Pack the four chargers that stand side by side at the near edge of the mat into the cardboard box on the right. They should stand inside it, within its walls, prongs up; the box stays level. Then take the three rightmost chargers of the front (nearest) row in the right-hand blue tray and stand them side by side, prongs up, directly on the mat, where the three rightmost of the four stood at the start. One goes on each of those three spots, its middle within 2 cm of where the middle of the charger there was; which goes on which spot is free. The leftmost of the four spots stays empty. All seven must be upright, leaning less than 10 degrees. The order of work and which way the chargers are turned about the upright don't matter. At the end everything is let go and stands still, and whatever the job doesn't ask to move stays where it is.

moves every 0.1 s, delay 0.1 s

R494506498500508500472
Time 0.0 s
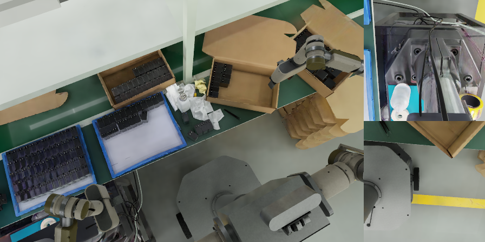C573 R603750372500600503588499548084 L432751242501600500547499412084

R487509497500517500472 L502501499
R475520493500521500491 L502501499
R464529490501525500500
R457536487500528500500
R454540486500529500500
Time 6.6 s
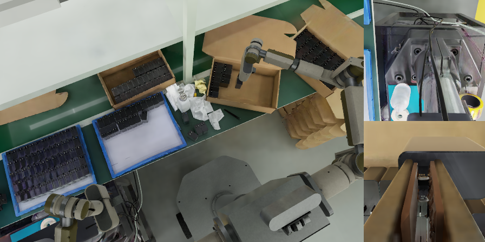C573 R576807408499600499481499402006 L432751242501600500547499412084

hold
R500510500 L503492497502500501472
R499520500 L506485494505501502472
R499534499500501499495 L511474491509502503491
R500545499 L515463487512502504500
R500539498 L518455485515503505500
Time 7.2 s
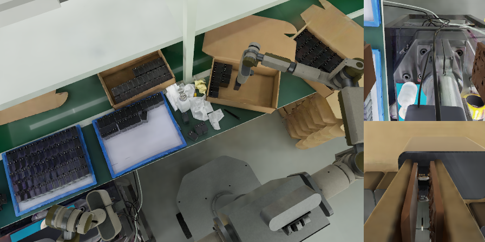C573 R575817408499600500480500402006 L436742240498600509545509411059

R501530498 L520451483516503505500
R501520498 L525449485516503507500
R500514499 L530448488516503510500
R500507500499500500524 L536451494513503512500
R500501500499500500524 L541454499511502513500
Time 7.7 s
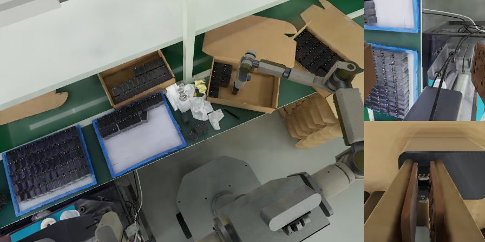C573 R575830408500600500480500402012 L450716232486592537537539416058

R500500500500500500510 L546459507507501514500
L548464513505500514500
R500497500 L544473523501501512500
R500493500 L540479532498501511500
R500488500 L529494547494502508500
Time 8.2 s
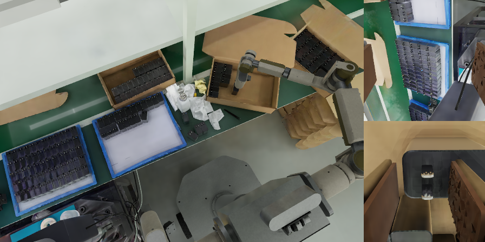C573 R575829408500600499480499402029 L474697239467583545525554419058

R499483500 L519507559491503505500
R496479496500498500500 L507521559490502501500
R493476493500496500500 L498529556491502499500
R487479487501495501500 L493535555491503498500
R482483481501494501500 L491539554491503497500
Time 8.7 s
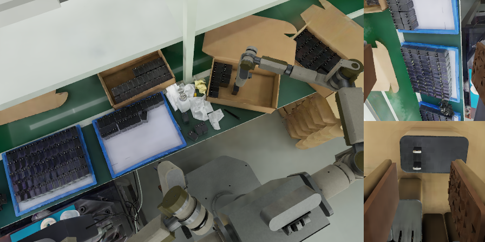C573 R573819406500600499483499401029 L479704269465587534519543412058

R480490476500493500500 L489541552491502496500
R477494473500493500500 L488541551492502497500
R475497471500492500500 L488543551492503497500
R476499472500491500500 L489544550493503497500
R476500472500491500500 L487544549494502497500
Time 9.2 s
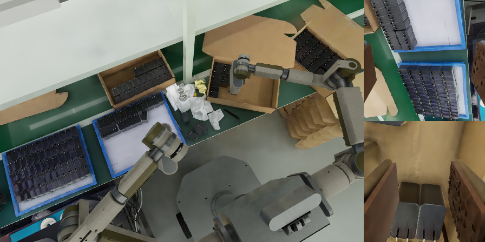C573 R562815392500600499497499400029 L472726298472593523517528406058

R476501472500491500500 L487543546494502496500
R476501472500491500500 L487545544494503496500
R476500471500490500500 L486546543495503496500
R476500471500490500500 L484550544495502496500
R475500471500490500500 L482554545495503496500
